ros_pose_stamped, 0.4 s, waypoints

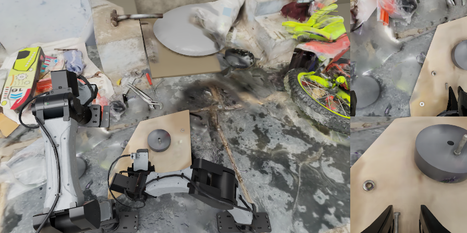R 224 144 56, 84 4 -54, 6 -100 3, 26. L 271 292 304, 47 0 -88, 0 -100 0, 98. Camera -133 35 907, 57 -2 -82, 0 -100 3
right_pose: {position: {x: 0.2236, y: 0.1437, z: 0.0558}, orientation: {x: -0.876, y: -0.035, z: -0.482, w: 0.002}}
right_gripper: {position: 0.0256}
left_pose: {position: {x: 0.2710, y: 0.2924, z: 0.3039}, orientation: {x: -0.970, y: 0.000, z: -0.245, w: 0.002}}
left_gripper: {position: 0.0982}

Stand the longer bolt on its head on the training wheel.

right_pose: {position: {x: 0.2143, y: 0.1530, z: 0.0435}, orientation: {x: -0.885, y: -0.034, z: -0.464, w: 0.019}}
right_gripper: {position: 0.0267}
left_pose: {position: {x: 0.2710, y: 0.2924, z: 0.3040}, orientation: {x: -0.969, y: 0.000, z: -0.245, w: 0.002}}
